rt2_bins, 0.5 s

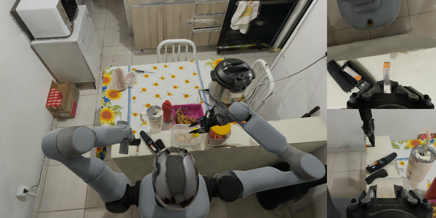R 339 -134 204, 6 74 -67, 100 -9 0, 35. L 318 180 75, 15 -14 -98, 18 98 -11, 13. Camera -128 30 1229, 51 -2 -86, -7 -100 -2

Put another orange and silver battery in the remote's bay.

0 128 128 128 128 128 128 168 131 116 128 129 122 174 255
